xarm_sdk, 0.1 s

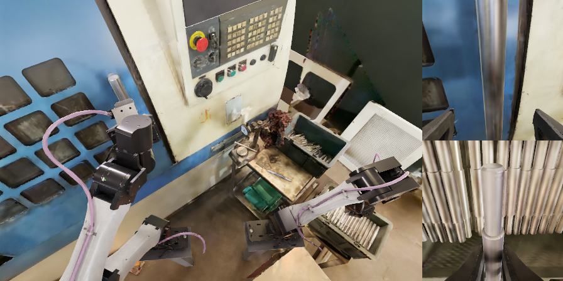R 66 -585 77, -8 7 -99, -74 -67 1, 13. L 246 219 587, 90 32 -29, 34 -94 2, 66. Camera -145 14 1046, 56 -2 -83, -8 -100 -3
right.set_servo_cartesian([66.5, -585.1, 77.3, 179.7, 6.1, -47.8])
right.set_gripper_position(126)
left.set_servo_cartesian([246.5, 219.0, 587.1, 175.5, -73.2, 24.1])
left.set_gripper_position(624)

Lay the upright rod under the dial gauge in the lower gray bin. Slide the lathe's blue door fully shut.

right.set_servo_cartesian([67.7, -586.8, 48.8, 179.7, 5.5, -47.6])
right.set_gripper_position(0)
left.set_servo_cartesian([255.6, 190.2, 598.6, 176.5, -73.3, 22.5])
left.set_gripper_position(626)
